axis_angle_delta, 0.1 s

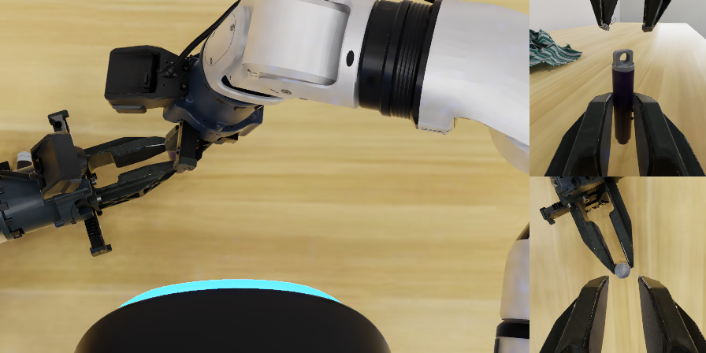R 259 57 121, 2 36 -93, 100 -7 0, 20. L 256 70 69, 33 -94 1, -94 -33 1, 13. Camera 0 1 842, 30 -1 -95, 1 -100 1

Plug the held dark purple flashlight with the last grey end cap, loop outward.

right position: 0.0 -0.1 0.1; rotation: 0.71 0.65 0.28 0.4; gripper: 1.9
left position: 0.0 0.0 0.0; rotation: 0.24 0.08 0.97 0.1; gripper: 0.0
